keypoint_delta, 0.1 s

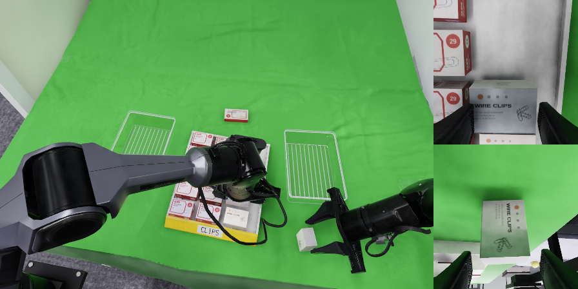R 208 632 155, -63 77 -6, 8 -1 -100, 54. L 50 632 252, 3 99 16, 98 0 -20, 50. Camera 689, 0 85 52, 100 0 0

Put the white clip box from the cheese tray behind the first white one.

R492509501498498504500498495 L500506500492499503512500499
